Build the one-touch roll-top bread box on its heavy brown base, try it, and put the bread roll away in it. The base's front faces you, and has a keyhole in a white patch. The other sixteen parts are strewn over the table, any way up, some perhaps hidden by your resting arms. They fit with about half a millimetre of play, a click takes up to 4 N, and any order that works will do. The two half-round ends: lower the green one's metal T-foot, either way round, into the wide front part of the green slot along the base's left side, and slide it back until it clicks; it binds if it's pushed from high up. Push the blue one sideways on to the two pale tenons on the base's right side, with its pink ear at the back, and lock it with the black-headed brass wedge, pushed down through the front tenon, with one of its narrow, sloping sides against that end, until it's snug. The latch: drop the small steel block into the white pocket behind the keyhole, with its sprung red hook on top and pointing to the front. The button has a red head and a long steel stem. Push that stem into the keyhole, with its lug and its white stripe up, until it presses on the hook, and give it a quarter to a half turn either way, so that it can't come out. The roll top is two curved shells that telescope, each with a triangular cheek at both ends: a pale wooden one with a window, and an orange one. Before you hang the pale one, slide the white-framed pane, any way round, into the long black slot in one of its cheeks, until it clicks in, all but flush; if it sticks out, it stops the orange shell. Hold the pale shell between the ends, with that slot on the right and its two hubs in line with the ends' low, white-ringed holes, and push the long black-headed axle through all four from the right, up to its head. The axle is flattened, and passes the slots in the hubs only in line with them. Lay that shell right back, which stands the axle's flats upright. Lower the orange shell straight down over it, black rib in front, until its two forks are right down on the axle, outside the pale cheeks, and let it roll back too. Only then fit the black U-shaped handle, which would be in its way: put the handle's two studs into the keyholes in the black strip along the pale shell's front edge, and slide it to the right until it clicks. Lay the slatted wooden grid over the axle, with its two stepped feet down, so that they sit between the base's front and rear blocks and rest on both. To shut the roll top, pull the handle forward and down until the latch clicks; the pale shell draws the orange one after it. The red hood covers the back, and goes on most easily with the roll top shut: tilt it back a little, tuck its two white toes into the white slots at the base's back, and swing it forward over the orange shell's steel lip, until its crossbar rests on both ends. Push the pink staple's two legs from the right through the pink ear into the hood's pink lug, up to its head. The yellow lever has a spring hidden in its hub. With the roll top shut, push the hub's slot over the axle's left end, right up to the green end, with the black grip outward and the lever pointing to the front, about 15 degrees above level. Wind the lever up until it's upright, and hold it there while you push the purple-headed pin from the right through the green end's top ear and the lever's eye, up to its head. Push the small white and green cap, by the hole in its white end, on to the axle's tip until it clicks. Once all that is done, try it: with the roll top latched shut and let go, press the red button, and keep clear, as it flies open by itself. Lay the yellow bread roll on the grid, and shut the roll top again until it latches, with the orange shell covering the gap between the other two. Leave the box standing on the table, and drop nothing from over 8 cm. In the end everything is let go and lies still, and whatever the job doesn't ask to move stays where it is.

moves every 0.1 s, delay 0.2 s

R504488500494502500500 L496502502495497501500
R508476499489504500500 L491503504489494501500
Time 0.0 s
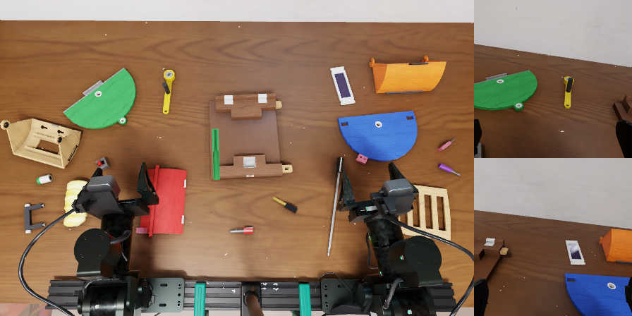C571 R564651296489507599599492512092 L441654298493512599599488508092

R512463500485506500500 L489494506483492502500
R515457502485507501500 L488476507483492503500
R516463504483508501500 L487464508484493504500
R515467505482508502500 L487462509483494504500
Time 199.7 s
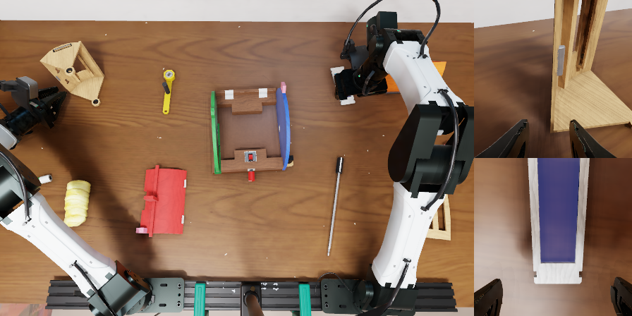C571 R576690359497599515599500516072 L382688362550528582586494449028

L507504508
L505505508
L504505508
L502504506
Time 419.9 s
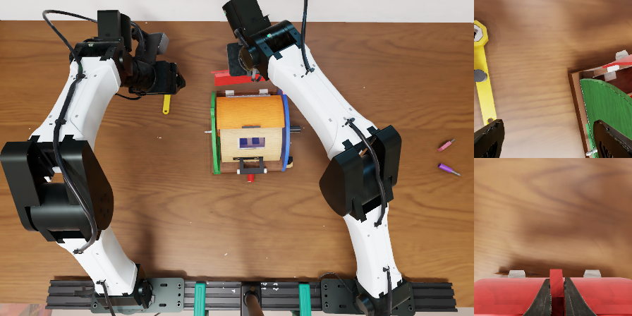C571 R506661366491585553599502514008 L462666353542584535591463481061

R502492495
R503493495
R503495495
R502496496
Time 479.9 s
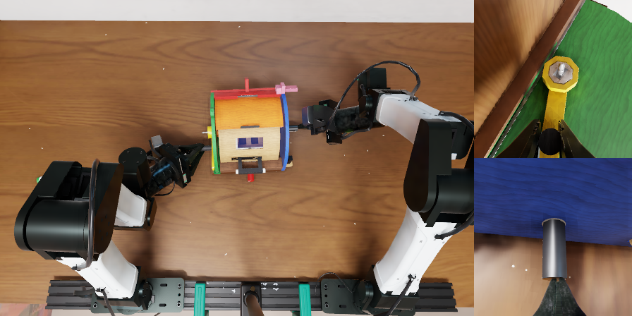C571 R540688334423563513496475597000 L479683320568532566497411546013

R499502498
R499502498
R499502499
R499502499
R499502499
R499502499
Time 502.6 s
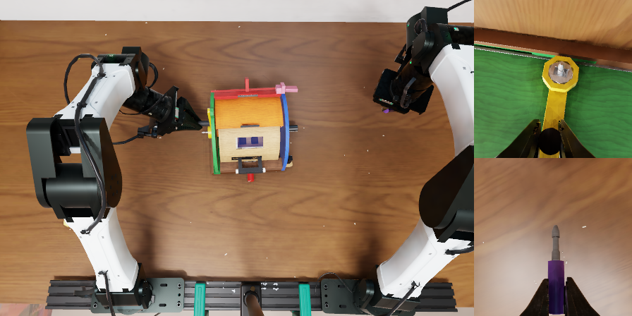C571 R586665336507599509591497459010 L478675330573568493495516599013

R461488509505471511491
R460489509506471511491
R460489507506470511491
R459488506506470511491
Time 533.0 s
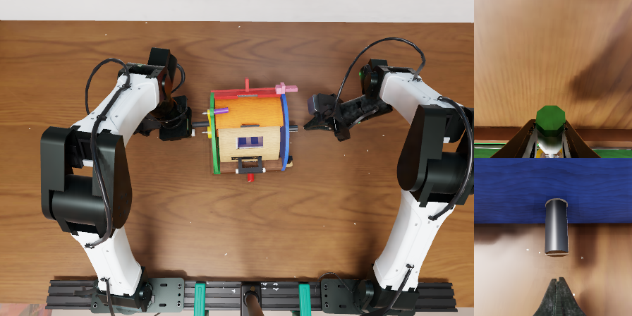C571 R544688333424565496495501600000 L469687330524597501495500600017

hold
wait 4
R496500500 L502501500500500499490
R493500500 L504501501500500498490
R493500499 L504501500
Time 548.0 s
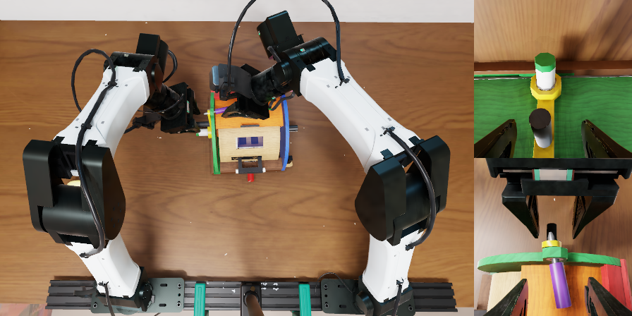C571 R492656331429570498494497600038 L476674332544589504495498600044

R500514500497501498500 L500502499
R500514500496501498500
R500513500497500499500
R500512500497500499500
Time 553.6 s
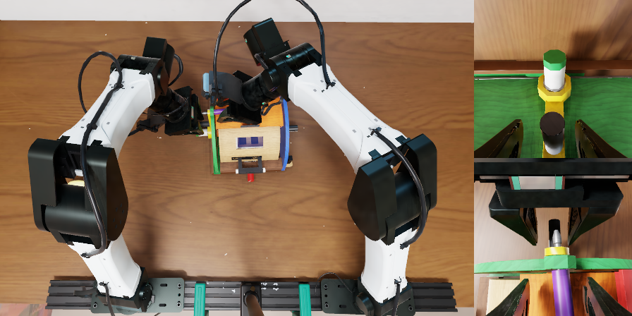C571 R490661331434575499497499600036 L479675330544590502496499600036

R501495503 L497500503
R501496503 L498500502
R501496503
R500496502
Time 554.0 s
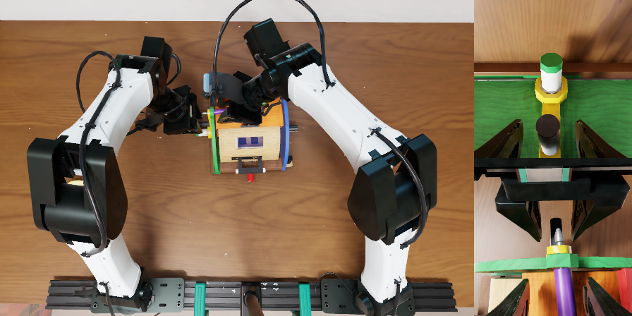C571 R490661330434576498497500600036 L478675331544590503495499600036

R499496501
R499497501
R499498501
hold
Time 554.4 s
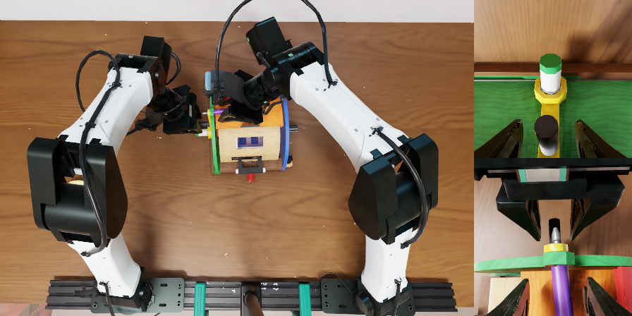C571 R490660331433575498498500600036 L477675331544590503495499600036

hold
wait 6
R505495500 L497493500
R510491501 L494487499
R516480500501501500500 L488476500502501500500
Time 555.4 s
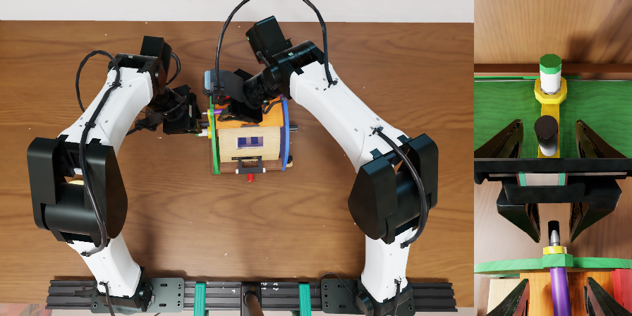C571 R490660331433574498497500600036 L477675330544590502495500600036

R518471499501502500500 L485468500503502499500
R509471486500506496500 L483466498509509498500
R499470476500510493500 L483466496514515496500
R496477467499515489500 L485466492518521495500
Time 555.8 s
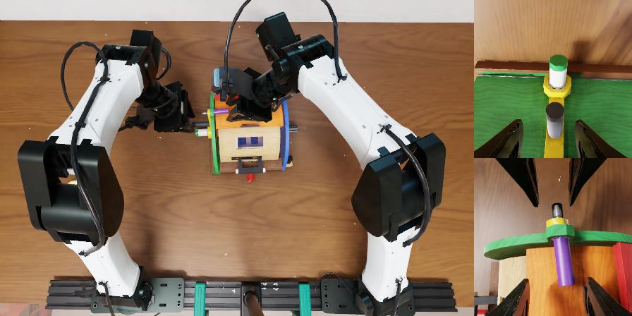C571 R496659330435576496500505600036 L473670329543590499495503600036

R495489460496519487500 L486465491520523495500
R499502463496523486464 L489467489522524495500
R503508469496526485464 L490471487522525495500
R506510471498528486488 L491475484521525496500
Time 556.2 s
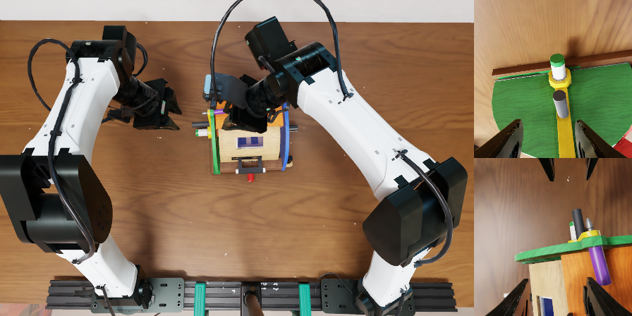C571 R494653322441581500508506600036 L467664328547588502509493599036

R506509473500529488500 L491479481520525496500
R509509474502530490500 L492481481520524496500
R510509476503531492500 L493481481520524497500
R513510478504532494500 L494481481521524497500
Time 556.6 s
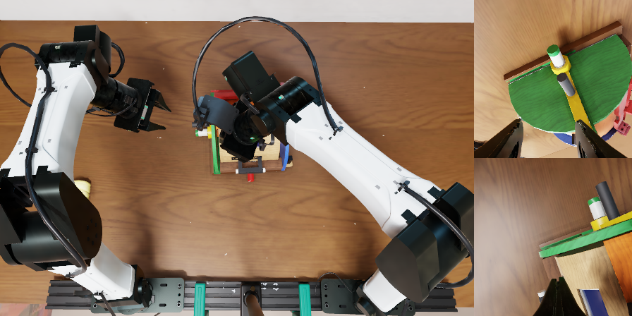C571 R492658311454589509533507594000 L461656325552585508532472590036

R514511479506532495500 L495481481522523497500
R515511481507532497500 L495482481523523498500
R516511482508532499500 L496482481523522498500
R518511485509532501500 L497483482523522499500
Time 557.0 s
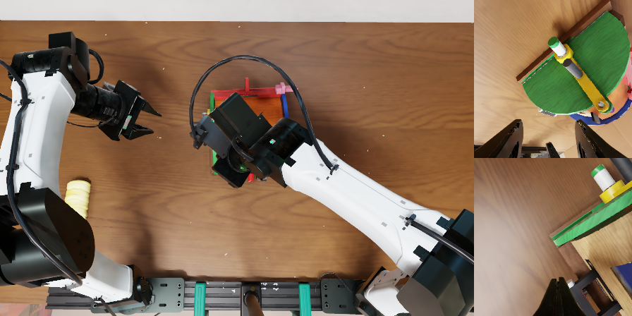C571 R493663302463590522556502583000 L457652321556582512548455575036

R519511486509532503500 L498484482523522499500
R519511488510531505500 L498485482524521500500
R520511488511530506500 L499485481524521500500
R521510489511529508500 L499485481525521500500
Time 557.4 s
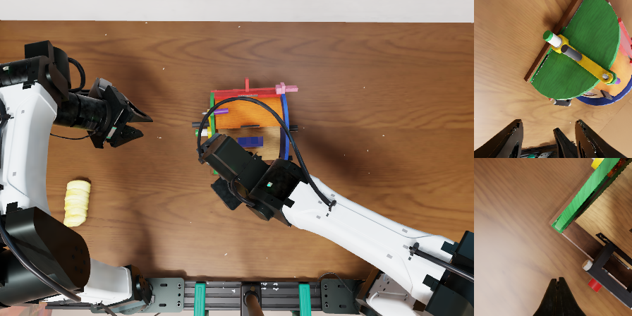C571 R494668296469589534573499568000 L454648317559579517559443557036

R522510491511529509500 L500486482525520501500
R522510493511529511500 L500487483525520501500
R522511494512528512500 L501487483525519502500
R524512495512527514500 L502487483526519502500
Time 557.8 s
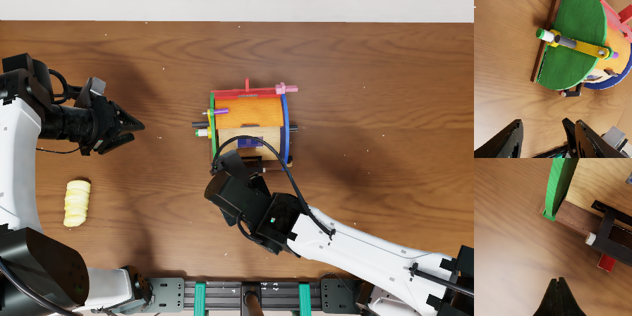C571 R497674291473583550589501546000 L451645313562575523569433529036

R525512496512526514500 L502487483526519503500
R526514498511525515500 L503488483526518503500
R526516500511525516500 L503489484527518504500
R526522506510522513500 L504490484526517504500
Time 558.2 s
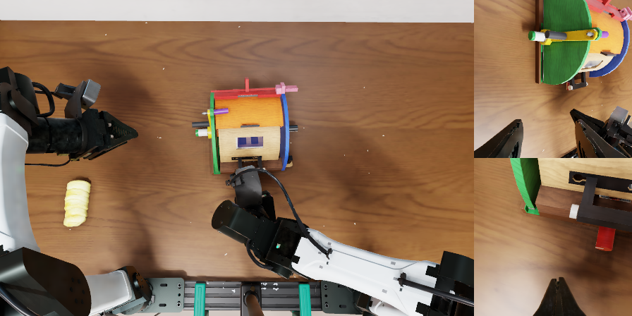C571 R501681288474574562596511526000 L448642309564571529574432502036

R526528509507519509500 L504490485525516504500
R525524507505514503500 L505492488520513503500
R521516511504510500500 L505493488520513503500
R516508516504508500500 L505493488521512504500
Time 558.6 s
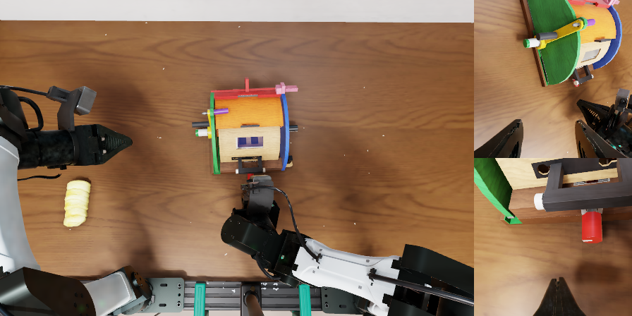C571 R504688290474565571596526511000 L447640305566567535575438476036

R515505513503506499500 L506494489518510503500
R513503506503504498500 L506493489520511504500
R509500502503502498500 L505494488522511504500
R509500501502502498500 L505495487524512506500
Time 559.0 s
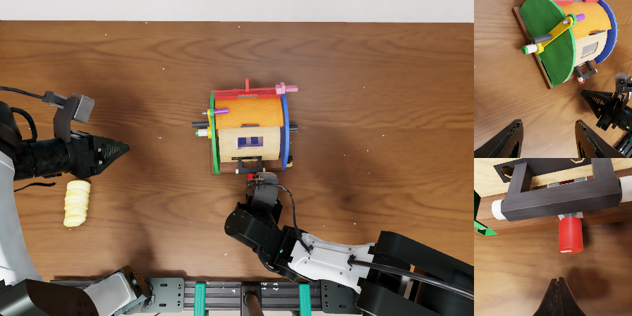C571 R506691294478564574596528505000 L446639302566564539575447459036

R510500500502502498500 L506495487524513507500
R509499500502502498500 L506495491520510505500
R509500500502502498500 L506498492518509504500
R507498501502502499500 L506501492517508504500
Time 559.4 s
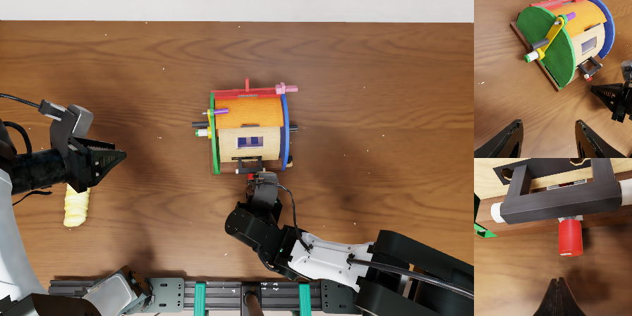C571 R506691294478564574596527505000 L445638300566560544573462443036

R505497501 L506503491517508505500
R502496501 L506501493514506503500
R500496501 L506499496511505502500
R499496501 L506498498508503500500
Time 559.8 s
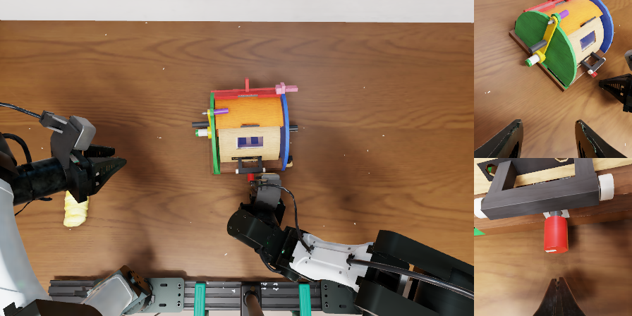C571 R508692294480564575597525504000 L445639297567558547570473434036

R499498501 L506498498506502499500
L506498498504501499500
L506498498504500499500
L505498498503500499500
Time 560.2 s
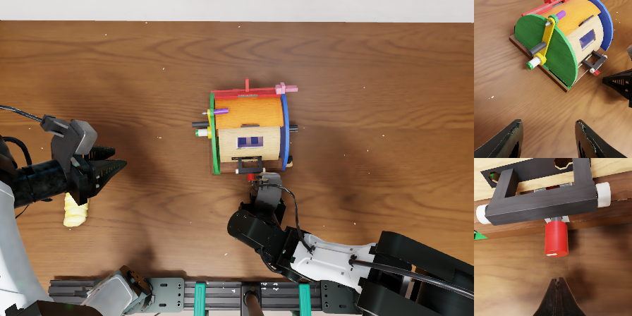C571 R508691294480563575597526504000 L446639297567556548568478431036

L504499498
hold
hold
hold
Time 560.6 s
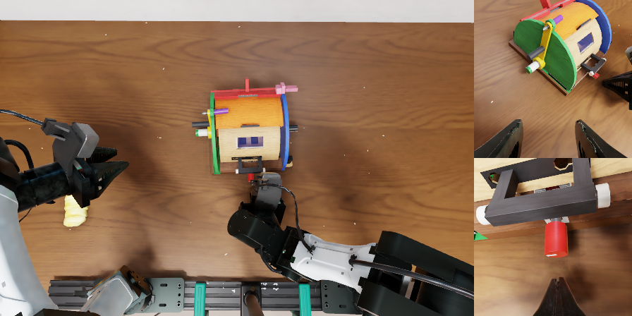C571 R508691294480563575597526504000 L447639296568554550568479430036

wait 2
R499499503
R499499507
R498499509
R496499508
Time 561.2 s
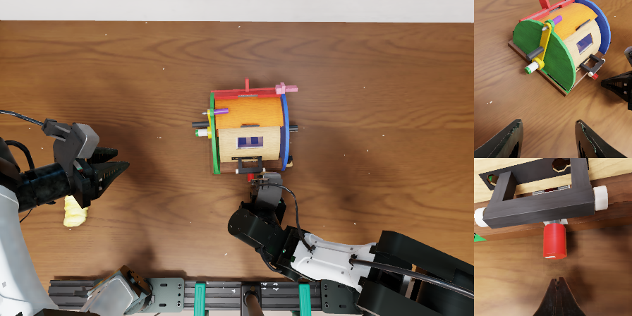C571 R509691294480563575597526504000 L447639296568554550568479430036

R494500507
R493500508
R492500508
R491500509
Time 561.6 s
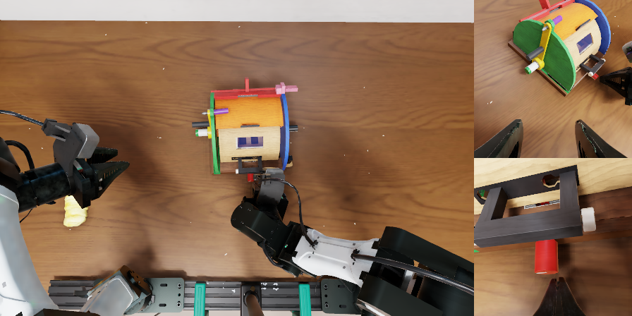C571 R510691297482562576597525503000 L447639296568554550568479430036

R490500506
R490501505
R491500504
R491500504
